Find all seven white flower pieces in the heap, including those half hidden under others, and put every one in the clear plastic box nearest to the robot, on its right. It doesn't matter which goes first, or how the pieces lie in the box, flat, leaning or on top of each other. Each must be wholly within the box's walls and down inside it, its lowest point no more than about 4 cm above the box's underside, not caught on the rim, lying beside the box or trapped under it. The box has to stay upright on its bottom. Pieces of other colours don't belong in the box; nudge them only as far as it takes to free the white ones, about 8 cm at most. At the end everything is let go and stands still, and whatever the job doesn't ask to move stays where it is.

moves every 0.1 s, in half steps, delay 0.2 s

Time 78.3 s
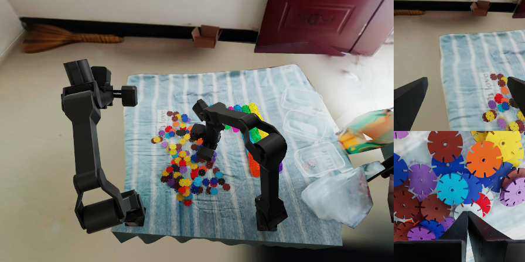C557 R516717371497600504538498593000 L435641386506562578600501492086

R502504499497500499505
R501504497498500501505
R507502503500500500505
R516500506499500498505
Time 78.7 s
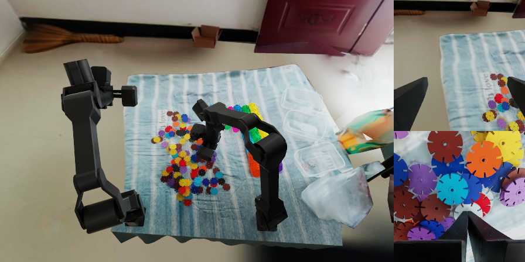C557 R516717371496600503538498593000 L435641386506562578600501492086

R521500510499500498505
R526502512499500498505
R520502509500500500505
R513504506500500500505
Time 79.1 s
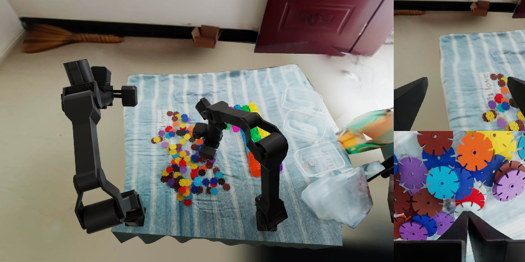C557 R520718373497600503538498592000 L435641386506562578600501492086

R504494502500500500505
R502486499500500500505
R499490498500492500520
R500494500500484500520
